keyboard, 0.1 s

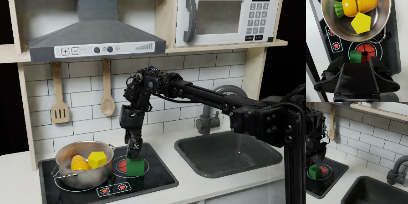R -36 350 594, -18 98 1, -16 -4 99, 49. Camera 420, 1 38 93, 100 -3 0

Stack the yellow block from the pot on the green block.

> a9 r5 i2 q3 l3
